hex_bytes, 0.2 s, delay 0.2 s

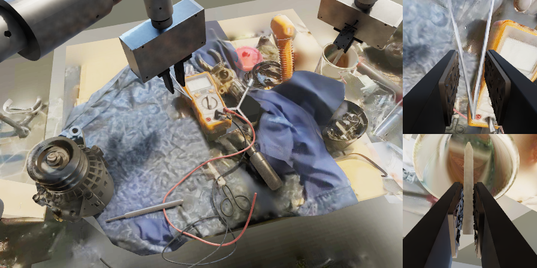R 340 528 535, 23 94 26, -76 0 65, 7. L -56 522 416, 6 100 -1, 78 -4 63, 20. Camera 647, 0 87 49, 100 0 0

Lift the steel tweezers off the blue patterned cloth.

81F807852800800800FFF7A18457A17E37BB7C7C50
